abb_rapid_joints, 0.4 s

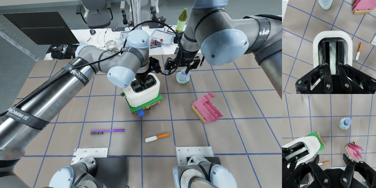R joints 93 -89 84 -86 -91 4, 498 -215 373, -1 -1 -100, -1 -100 1, 88. L joints -117 -106 -81 -83 90 38, 477 -20 287, 0 0 -100, -90 -43 0, 21. Camera 181 -34 810, 42 3 -91, -2 -100 -5
T_ROB_R: MoveAbsJ [93.5,-88.7,84.0,-86.4,-91.0,4.2], vmax, fine, tool0;
T_ROB_R: g_MoveTo 87.5;
T_ROB_L: MoveAbsJ [-117.3,-105.8,-81.0,-83.2,89.5,38.3], vmax, fine, tool0;
T_ROB_L: g_MoveTo 21.2;

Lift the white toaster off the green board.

T_ROB_R: g_MoveTo 87.6;
T_ROB_L: MoveAbsJ [-111.9,-103.5,-73.0,-93.6,89.6,44.4], vmax, fine, tool0;
T_ROB_L: g_MoveTo 0.3;
